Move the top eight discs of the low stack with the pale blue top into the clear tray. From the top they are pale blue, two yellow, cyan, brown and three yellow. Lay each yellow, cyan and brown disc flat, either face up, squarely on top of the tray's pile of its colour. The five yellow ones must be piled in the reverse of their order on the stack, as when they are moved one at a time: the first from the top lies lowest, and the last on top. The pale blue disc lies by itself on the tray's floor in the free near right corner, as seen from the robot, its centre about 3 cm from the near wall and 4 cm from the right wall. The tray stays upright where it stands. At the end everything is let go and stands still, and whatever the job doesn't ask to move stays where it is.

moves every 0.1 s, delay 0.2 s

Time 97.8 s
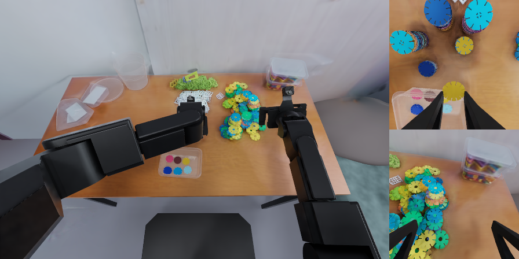C560 R576630344510552585599483499100e583607226 L497643315500600509600500502027e436582281

L492500471500505499500
L495501480500503499500
L496503484
L496504487
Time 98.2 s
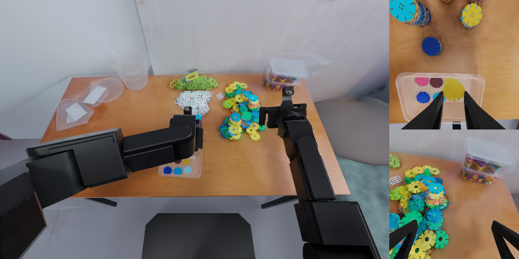C560 R576630344510552585599483499100e583607226 L495643306501600509600499496027e430583277

L494506485
L493507485
L495504489
L497505494
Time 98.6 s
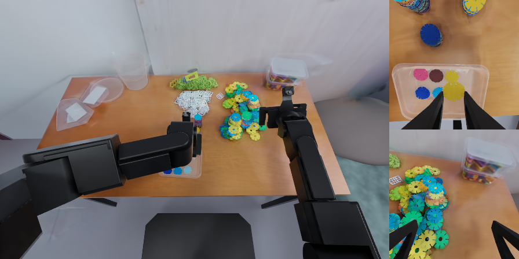C560 R576630344510552585599483499100e583607226 L494645302502600509600499496027e429584275

L498507496
L497509496
L498510497
L497508498
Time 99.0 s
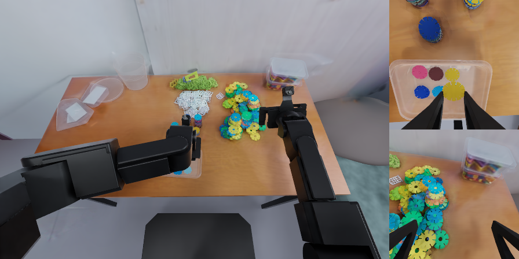C560 R576630344510552585599483499100e583607226 L494646301502599510600498495027e428586273

L497503499
L498501500
hold
hold
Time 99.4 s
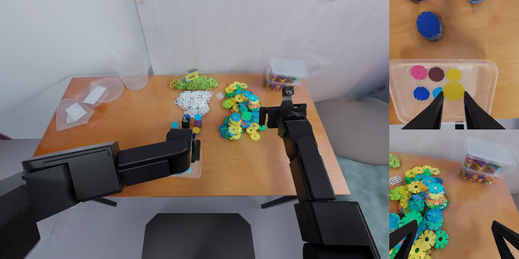C560 R576630344510552585599483499100e583607226 L493648300501599510600499495027e428587272

L500509498
L502517497
L501520494
L503511496
L504507499
L503507501
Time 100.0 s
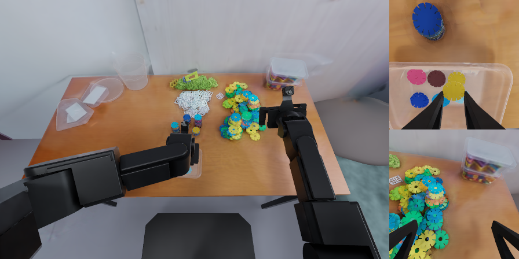C560 R576630344510552585599483499100e583607226 L492654299500600510600500495027e429589269

L503509498
L503508497
L503507498
L503507498
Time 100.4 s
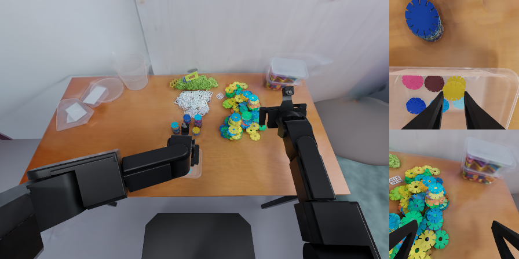C560 R576630344510552585599483499100e583607226 L492657300500599510600500495027e429590268

L503507498
L503506497
L503502499
L503501498
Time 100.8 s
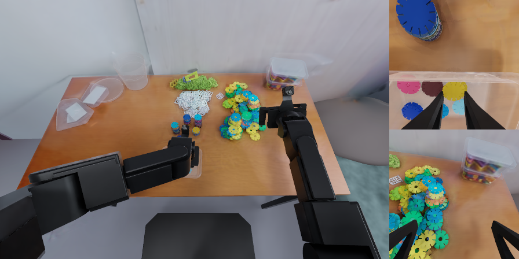C560 R576630344510552585599483499100e583607226 L492660300500599510600501495027e430591267

L504500499
L504500499
L504500498
L504499498
L503499499
L502499499
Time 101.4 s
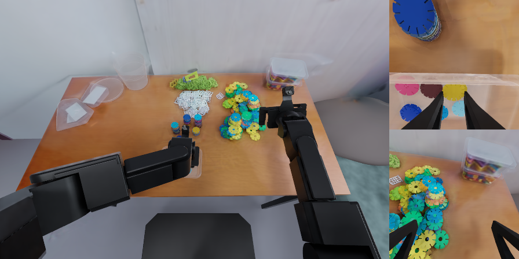C560 R576630344510552585599483499100e583607226 L493660300500599510600500496027e430591267

hold
hold
hold
L500500500500501500512
L500500500500501500512
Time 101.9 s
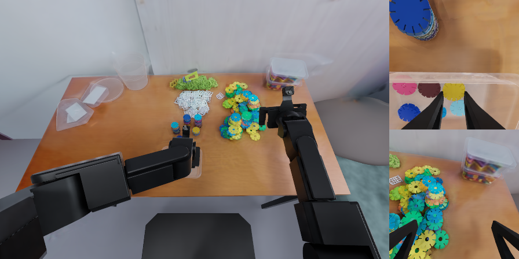C560 R576630344510552585599483499100e583607226 L493660300500599510600500495027e431591267

L499500500500500501508
hold
hold
hold
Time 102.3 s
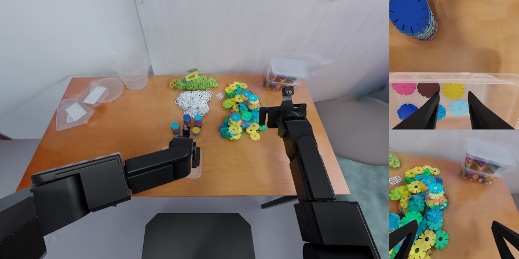C560 R576630344510552585599483499100e583607226 L493660300501600510600500495038e431591267

L500494501
L500489501
L501478501
L501467503
L505459516503501498500
L503459523502499499500
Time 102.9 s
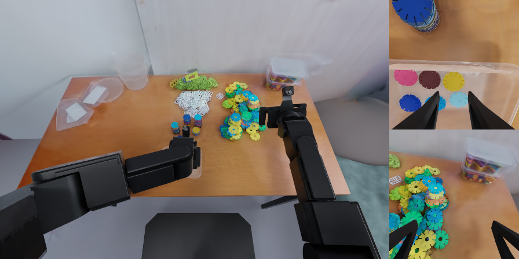C560 R576630344510552585599483499100e583607226 L494654298500600507600500497038e431589270

L504473533502496500509
L508487538503494500509
L508498531500492501505
L509499532500492501500
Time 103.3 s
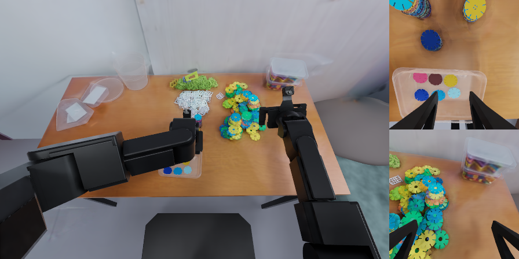C560 R576630344510552585599483499100e583607226 L496644309500600509600500502046e433584277

L507497540501491500500
L505496538501491500500
L505499535501493501500
L506502532500495501500
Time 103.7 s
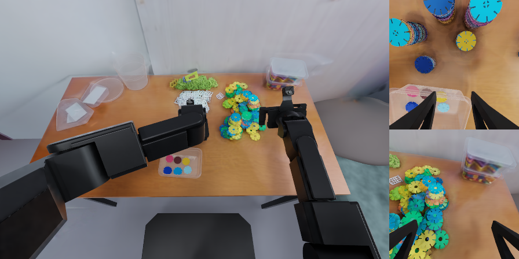C560 R576630344510552585599483499100e583607226 L500645320499600509599500512046e441583281

L505502530500495501500
L501505523501497500500
L498510515
L496512509
